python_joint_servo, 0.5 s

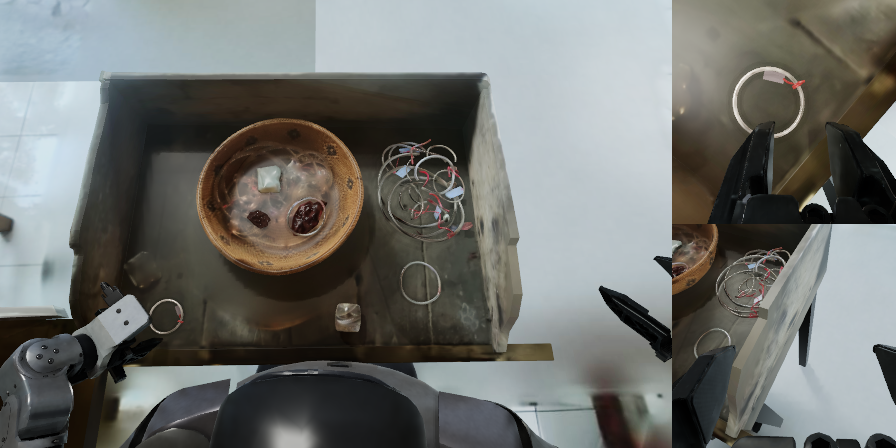R joints 35 -67 -80 -2 37 51 86, 170 -347 229, 72 41 -56, 46 -88 -6, 81. L joints 58 52 53 -32 -17 22 -71, 86 288 52, 28 -31 -91, -76 -65 -1, 29. Camera 74 -1 665, 32 2 -95, 5 -100 0
right.servo_j([0.613, -1.177, -1.389, -0.042, 0.645, 0.898, 1.494])
right.gripper.move(0.081)
left.servo_j([1.004, 0.900, 0.932, -0.564, -0.291, 0.383, -1.243])
left.gripper.move(0.029)

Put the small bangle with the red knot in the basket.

left.servo_j([1.027, 0.922, 0.922, -0.551, -0.293, 0.355, -1.230])
left.gripper.move(0.028)
